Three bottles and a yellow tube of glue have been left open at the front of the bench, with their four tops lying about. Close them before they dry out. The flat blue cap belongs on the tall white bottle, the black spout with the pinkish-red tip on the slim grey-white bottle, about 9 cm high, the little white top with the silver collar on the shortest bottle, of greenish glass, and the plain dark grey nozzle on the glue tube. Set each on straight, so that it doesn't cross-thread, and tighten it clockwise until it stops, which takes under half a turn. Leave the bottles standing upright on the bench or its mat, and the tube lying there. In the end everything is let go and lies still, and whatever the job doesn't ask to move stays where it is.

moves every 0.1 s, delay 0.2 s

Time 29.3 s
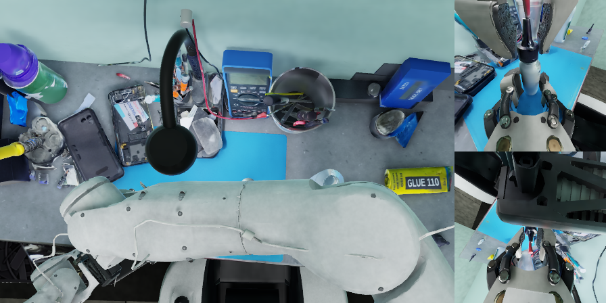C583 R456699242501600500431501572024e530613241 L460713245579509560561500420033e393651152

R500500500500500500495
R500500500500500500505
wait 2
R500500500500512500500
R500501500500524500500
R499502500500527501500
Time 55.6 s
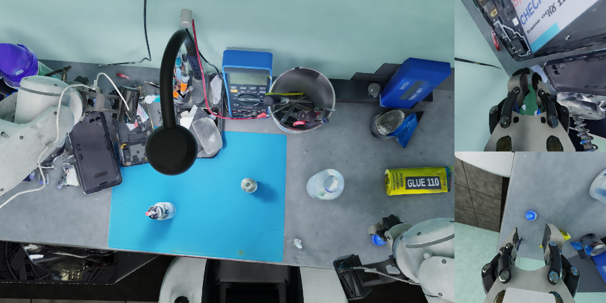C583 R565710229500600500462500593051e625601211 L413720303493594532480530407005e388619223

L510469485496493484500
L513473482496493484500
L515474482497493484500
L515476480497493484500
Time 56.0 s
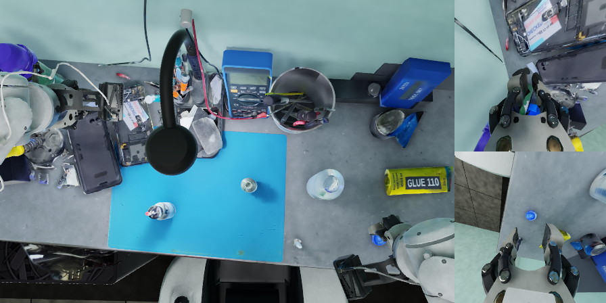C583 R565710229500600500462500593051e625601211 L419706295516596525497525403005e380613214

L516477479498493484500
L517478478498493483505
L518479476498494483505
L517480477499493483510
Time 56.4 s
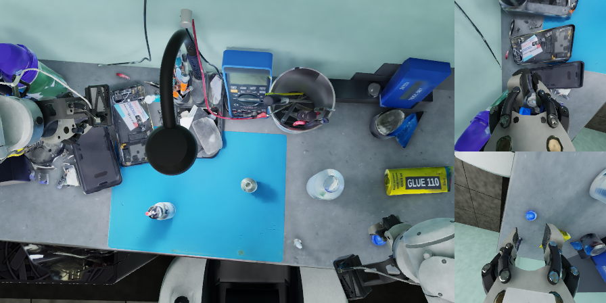C583 R565710229500600500462500593051e625601211 L426698287534591523511521403005e376610206

L518480477499493483508
L510489486500496491500
L511489486501497491509
L517484480501495485508
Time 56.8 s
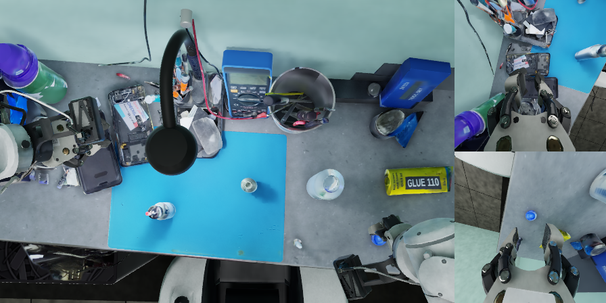C583 R565710229500600500462500593051e625601211 L434689278554580526525514404015e371607195

L510490485500496490505
L511492484500496491509
L519486481501495486509
L513492484501497490505
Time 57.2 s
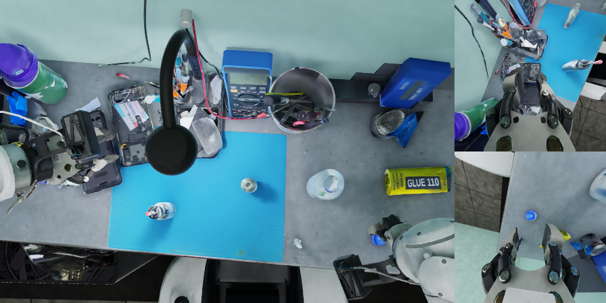C583 R565710229500600500462500593051e625601211 L439685272564571529532510406023e370606188

L513492484501496490509
L519488480502495486509
L514493483501497490505
L514494484502497491509
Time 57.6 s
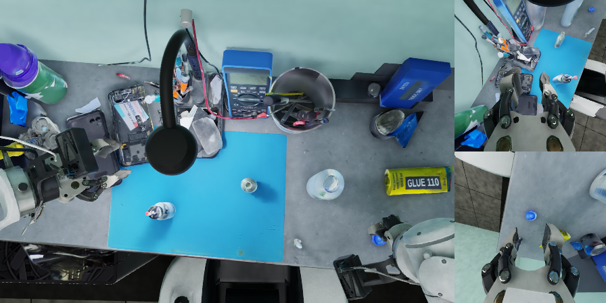C583 R565710229500600500462500593051e625601211 L448679265575555536540506409037e369604181

L521489482504495486509
L516494483502497490505
L516497483502497491509
L523493482505495487509
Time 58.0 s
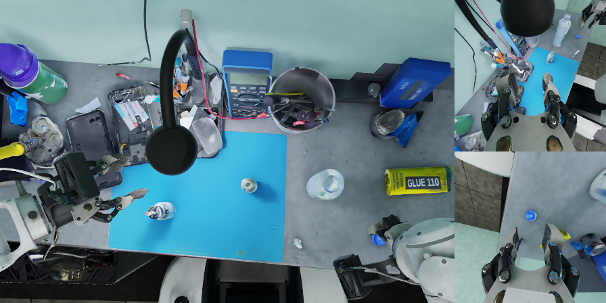C583 R565710229500600500462500593051e625601211 L455675258581540543545503411048e369603178

L518498484502498490506
L519501484503498491510
L525499484506495488509
L522501483503497490505
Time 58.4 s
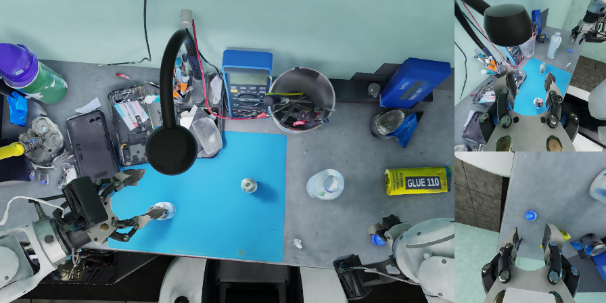C583 R565710229500600500462500593051e625601211 L463673253584525549550501414058e369604179

L522506485502497493512
L527507487504495493512
L530508483503496492507
L530512485502496495509
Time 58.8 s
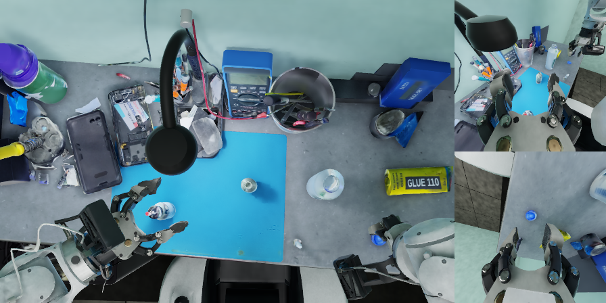C583 R565710229500600500462500593051e625601211 L472673248582510556556500417072e370611186

L531516488501495498508
L532515488501495498505
L521510492500497498500e512527506
L521512494e512526504
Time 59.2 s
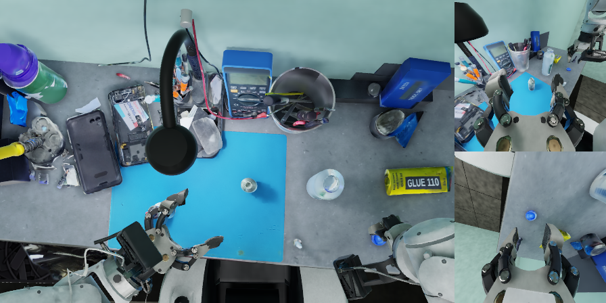C583 R565710229500600500462500593051e625601211 L485678244578503562562500422083e375624196

L526516497501498500500
L531517496501498500500
L521511497
L521511500
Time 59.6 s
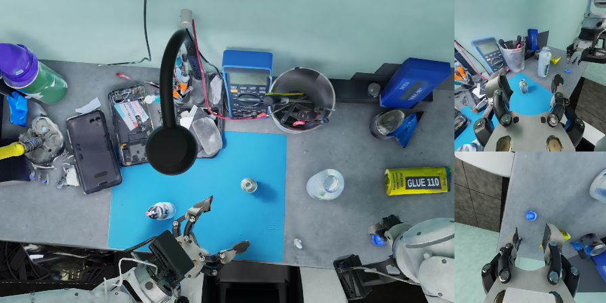C583 R565710229500600500462500593051e625601211 L495684241576502565565499424084e382636200

L526516502
L531518502e526530501
L520512502e516521497
L520510505
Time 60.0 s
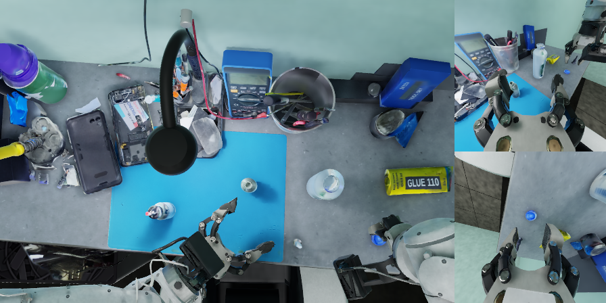C583 R565710229500600500462500593051e625601211 L506690241576502565565499424084e390646204

L526513508
L527513508
L519510507
L516506508e514512497
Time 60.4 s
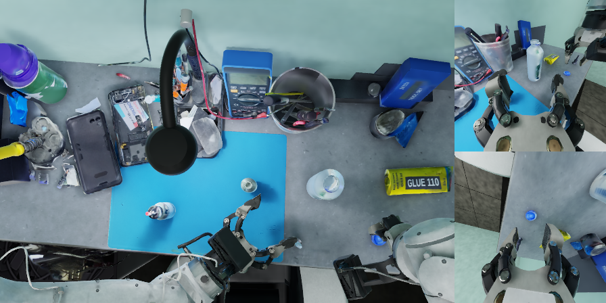C583 R565710229500600500462500593051e625601211 L516695243576502565565499424084e398654205

L514504509e512510496
L511503509
L509502507
L508501506
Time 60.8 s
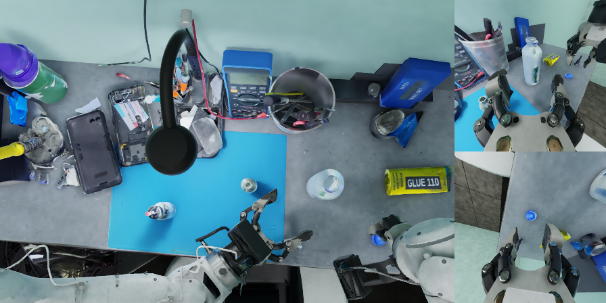C583 R565710229500600500462500593051e625601211 L523698246576502565565499424084e404658205

L506501505
L505501505
L504501505
L505500505
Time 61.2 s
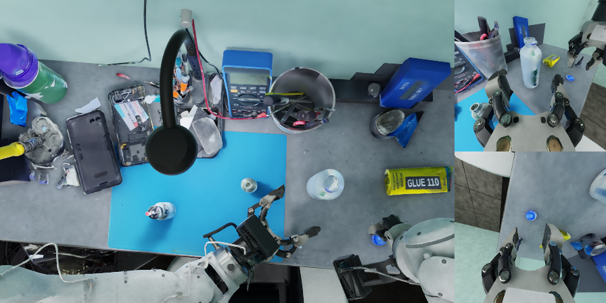C583 R565710229500600500462500593051e625601211 L526699247576502565565499424084e407660206

L505501505
L503500504e503504496
L501500504e501503496
L499500502
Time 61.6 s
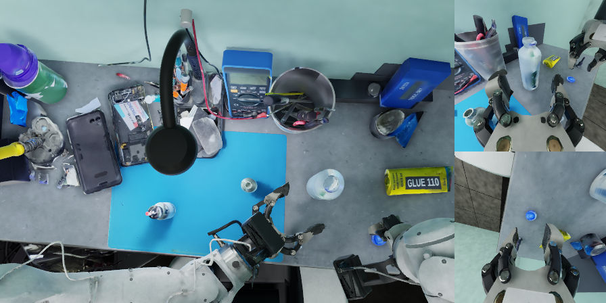C583 R565710229500600500462500593051e625601211 L528699249576502565565499424084e409661206

L499500502
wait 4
R500511500 L508501507
R500522500 L515503513
R500517499 L512501510
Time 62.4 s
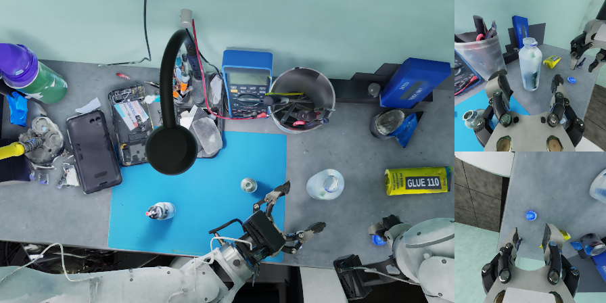C583 R565711230500600501463499593051e625601212 L528700250576502565565499424084e409661206

R500514498 L511501509
R499515500 L512502509
R500513499 L511501508
R500510499 L508502507
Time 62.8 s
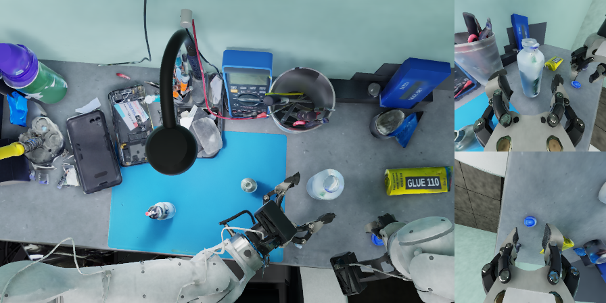C583 R565717230500600501463499593051e623603215 L532701253576502565565499424084e413663207

R500508500 L508501506
R500507500 L507501506
R499506500 L506501504
R499503500 L505501504
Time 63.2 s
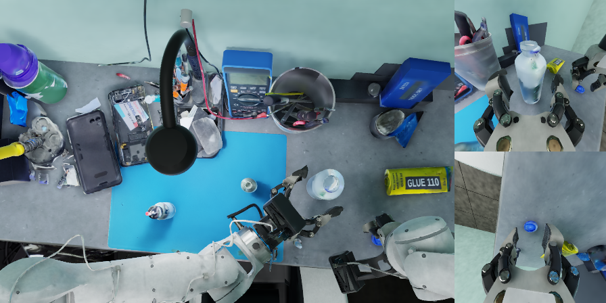C583 R565722230500600500463500593051e622605218 L536701257576501565565499424084e417664209

L506500504
L505500504
L505500504
L503501502
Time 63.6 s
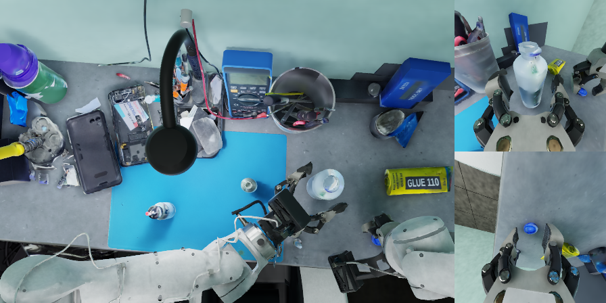C583 R565723230500600500463500593051e621606219 L538701258576501565565499424084e419664209

R500500501500499500460 L502500501500499499460e502503496
R500500500500499500460 L501500500500499499460
R500500500500500500463 L501500499499500500460
R500500500500500500473 L500500500500500500460
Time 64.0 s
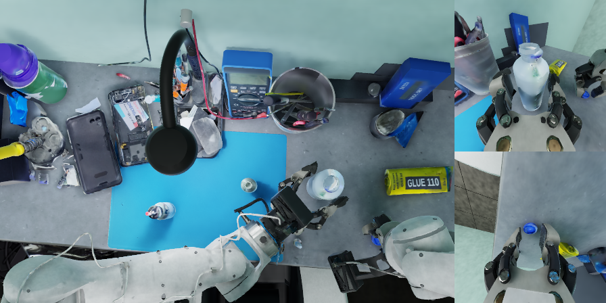C583 R565723230500600500462500593038e621606219 L539702259576501566566499425071e421665209

R500500500500500500473 L500500499500500500460
R500500500500500500473 L500500499500500500460
hold
hold
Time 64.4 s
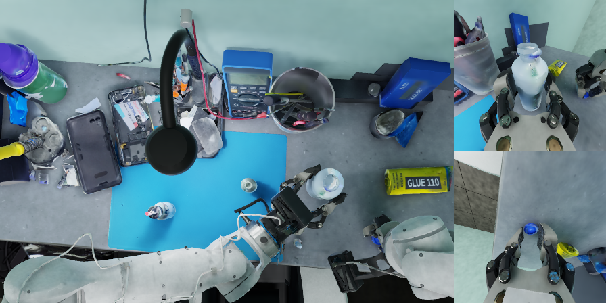C583 R565723230500600500462500593029e621606218 L539702259575501566566499425056e421665209

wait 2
R501489501500498500490
R501477502500496500490
R504462511500495500490
R506453518501493500490
R504448528503493500490
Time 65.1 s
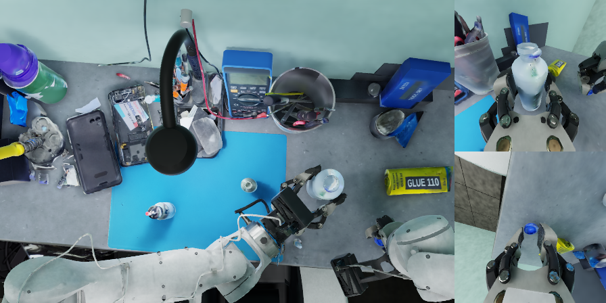C583 R565717230500600499458501591029e623602216 L539702259575501566566499425056e421665209

R501448529502493501490
R491450533503492501490e495475498
R482452534503492500490
R471459531502491499490
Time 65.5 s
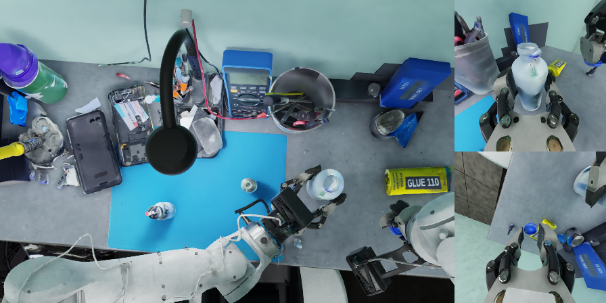C583 R565697238500600498448502585029e624593209 L539702259575501566566499425056e421665209

R462465529502491500490
R463476522501492500490
R468485517501495500490
R473491512500496500490e470481519
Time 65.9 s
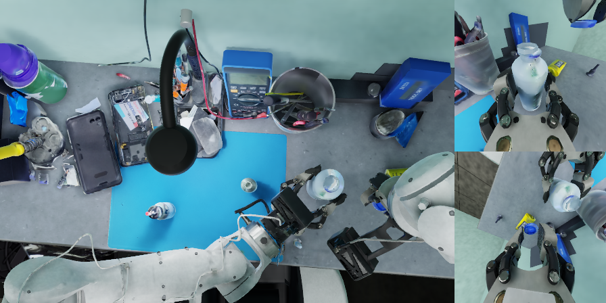C583 R553681249500600500438500579029e615581218 L539702259575501566566499425056e421665209

R479493509500497500490e474483514
R484498509
R486502507
R488504504
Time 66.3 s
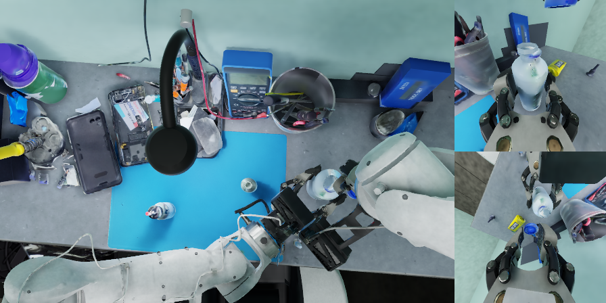C583 R542678253500600500434500575029e604574225 L539702259575501566566499425056e421665209

R490503503
R491503502e486493506
R493502502e486492504
R496501503
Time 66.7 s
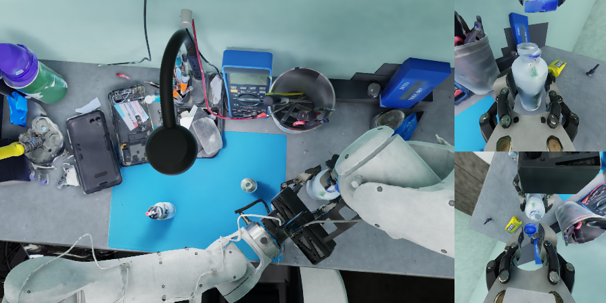C583 R537679255500600500434500575029e599573228 L539702259575501566566499425056e421665209

R495501504
R494502502
R495502501
R497501501e493495501
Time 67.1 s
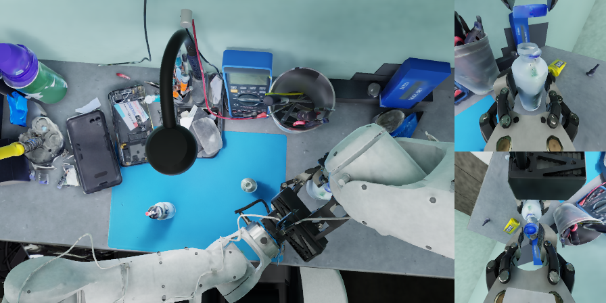C583 R535680256500600500434500575029e594571230 L539702259575501566566499425056e421665209

Re494495500
R501499502
hold
hold
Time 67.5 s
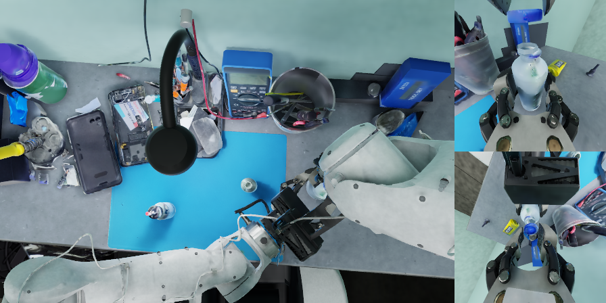C583 R534680255500600500434500575029e592571230 L539702259575501566566499425056e421665209

hold
R502501500500499500504
R503504500
R502507499
R502509498
R501509499e494498502
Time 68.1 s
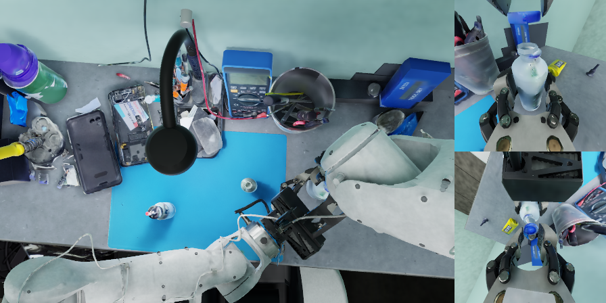C583 R535681256500600500433500575029e592571230 L539702259575501566566499425056e421665209

R500508498e492497502
R501507500
R501507500
R500507498
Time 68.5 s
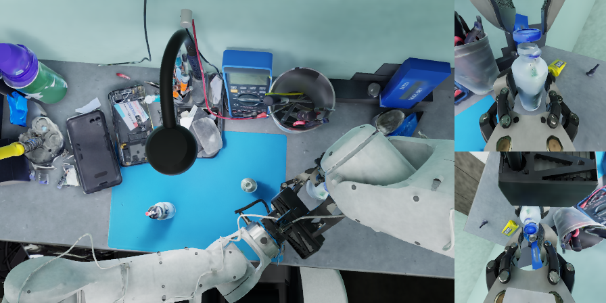C583 R535684256500600500434500575029e591571231 L539702259575501566566499425056e421665209

R501505500
R501504500
R501505500
R501505500
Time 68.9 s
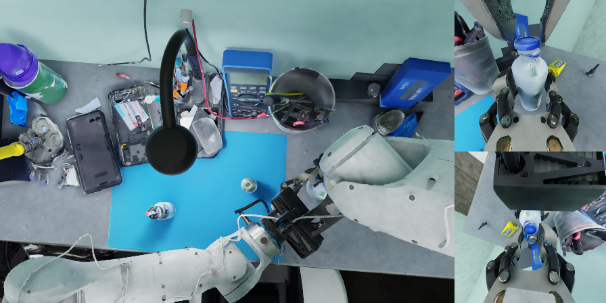C583 R534686256499600500434500575029e591572232 L539702259575501566566499425056e421665209

R502504500
R502504500
R502501500
R502498500
R502497500
R500500500
R500500500
hold
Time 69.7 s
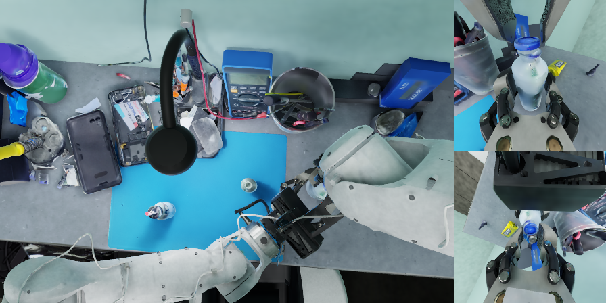C583 R535686256500600500434500575029e590572232 L539702259575501566566499425056e421665209

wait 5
R500500500500511500500
R500501500500522500500
R501503500500525500500
R501504500500526500500
R501503500500526500500
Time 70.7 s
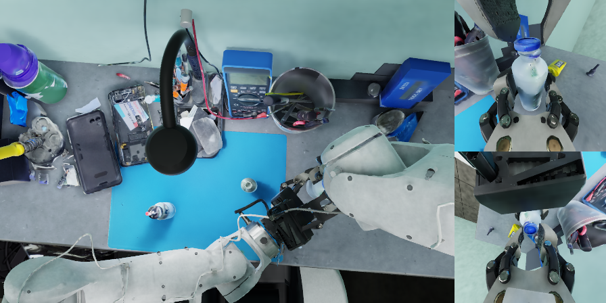C583 R534686256499600500451500587029e589571232 L539702259575501566566499425056e421665209

R501503500500525500500e504506502
R501504500500525500500e506509503
R500505499499526500500
R501503499499526500500
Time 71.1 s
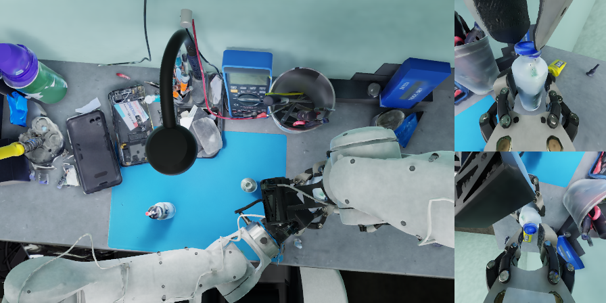C583 R534687256499600501488499599029e588571232 L539702259575501566566499425056e421665209

R501502499499526500500
R501500499499526500500
R501501499500526500500e512511501
R500503499500526501500e513514502
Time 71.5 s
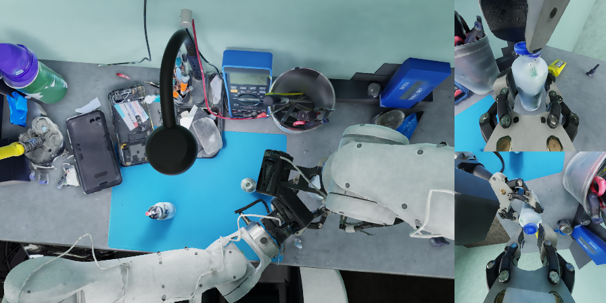C583 R534687256500600500527500596029e589572233 L539702259575501566566499425056e421665209

R500504499499526501500
R500503499499525501500
R500501499500526501500
R500499498500526500500
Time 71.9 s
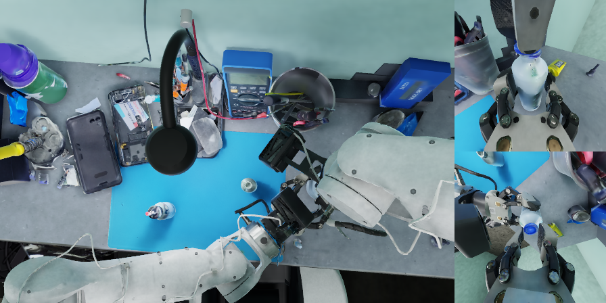C583 R535687256500600501561500579029e593576233 L539702259575501566566499425056e421665209

R500500498499525500500e514517500
R499502499500526501500e515520501
R499504499500527501500
R499503499499514501500
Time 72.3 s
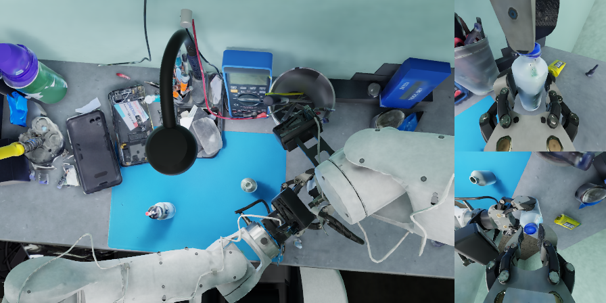C583 R535687256501600501587499550029e596580234 L540701259576501566566499424056e421665209

R499503499499503501500
R500502499
R500501499
R500500500
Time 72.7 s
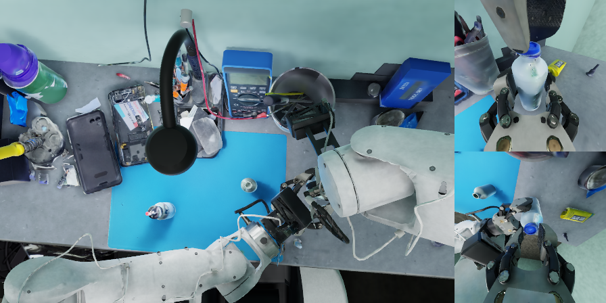C583 R535687256500600501594500534029e599583234 L539702259575501566566499425056e421665209

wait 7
R500500500500500500516
R500500500500500500516
R500500500501500499511
hold
hold
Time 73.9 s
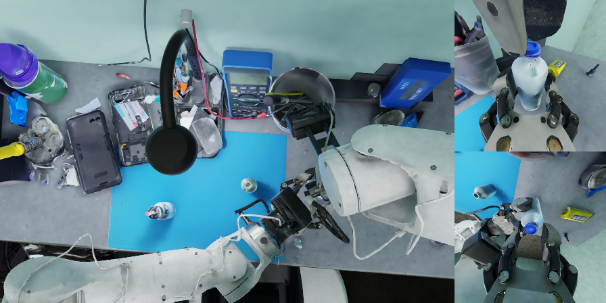C583 R534687256500600500594500534043e599583234 L539702259575501566566499425056e421665209

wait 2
R500500500500476500500
R500500500500452500500
R505499501500446498500
R504499501501446498500e499498500
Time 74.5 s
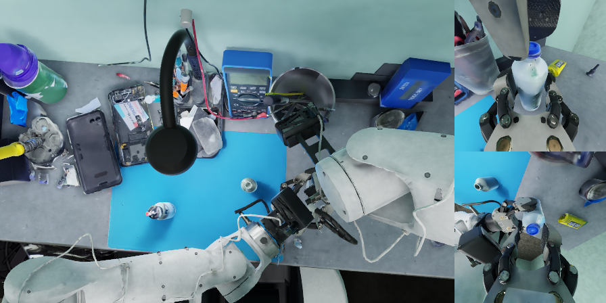C583 R533687256499600501582501557044e597581234 L539702259575501566566499425056e421665209

R503500502501446499500e505506500
R500501499499447500500
R502501499500447500500
R501500500500447500500
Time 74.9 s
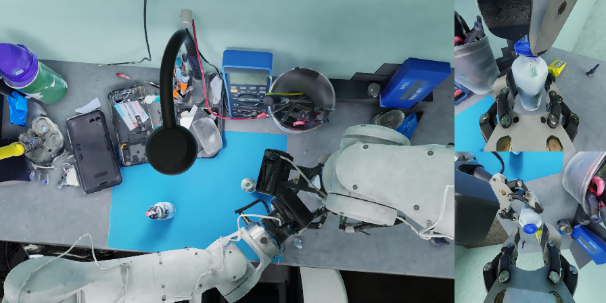C583 R534687256499600501513499599044e596579234 L539702259575501566566499425056e421665209

R501500500500471500495e508511500
R500501501500494500495e507511501
R500502499499500500487
R500501500500500500487
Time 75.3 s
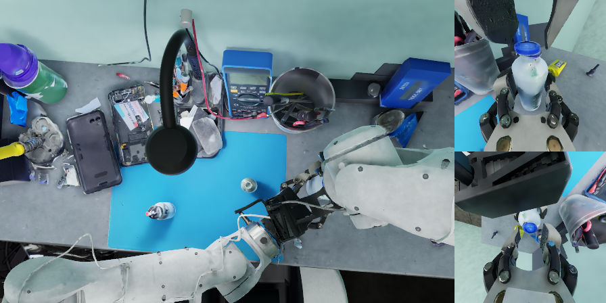C583 R535687256499600500457499590042e597581234 L539702259575501566566499425056e421665209

R501500501500501500487
R501500501500501500487
R500500501500500500487
R500500501500500500494
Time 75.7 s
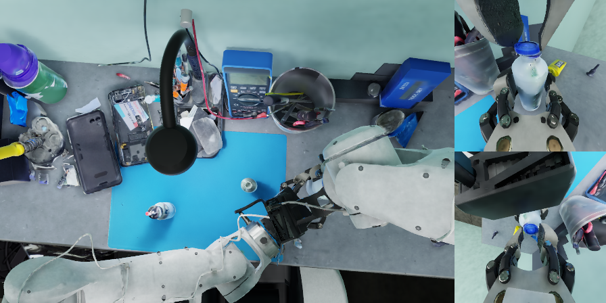C583 R534687256499600500457500590030e597582234 L539702259575501566566499425056e421665209

R501500501500500500494
R501500501500500500494
R500500501501500500504
hold
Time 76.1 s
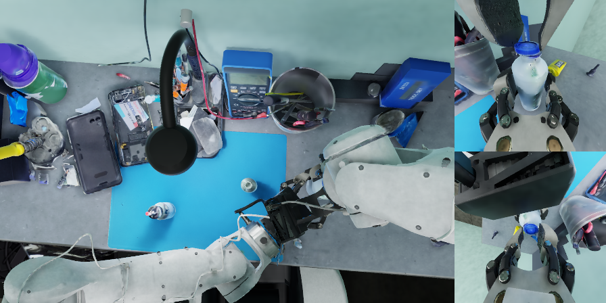C583 R534687256499600500457500590029e597582234 L539702259575501566566499425056e421665209

hold
hold
R500500501500512500500
R500501501500524500500
R500500500500527500500
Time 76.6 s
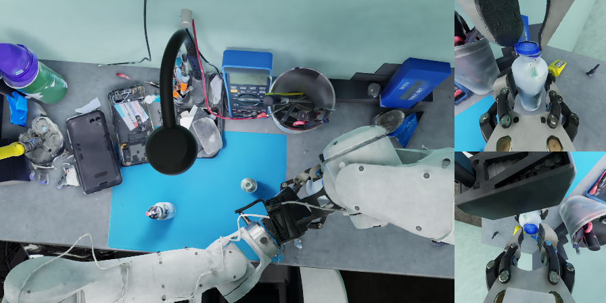C583 R534687256499600500460500592030e597582234 L539702259575501566566499425056e421665209

R500500500500527500500
R500500500500527500500e505508500
R500500500500527500500e506510500
R499502500500528500500
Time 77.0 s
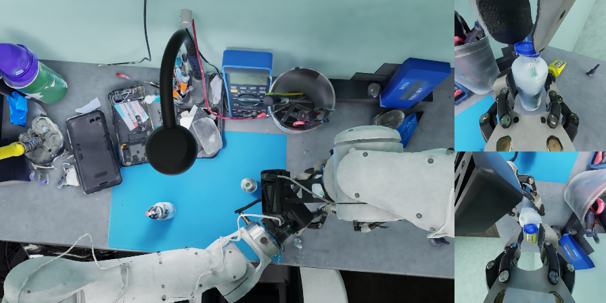C583 R535687256499600500499500600030e597582234 L539702259575501566566499425056e421665209

R499502500500527500500
R499502500500527501500
R499501500500527501500e508512500
R500500500500527500500e508514500
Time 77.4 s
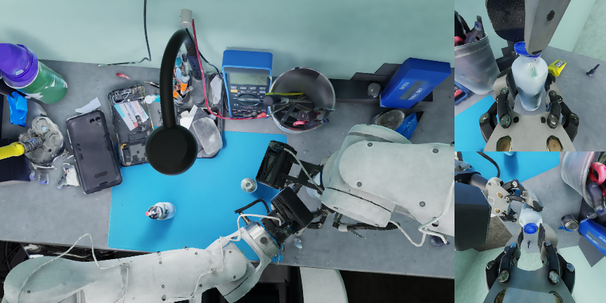C583 R535687256500600501540499592030e599585234 L539702259575501566566499425056e421665209

R499501500500528501500
R499501501500528501500
R499502501500527501500
R499502501500527500500
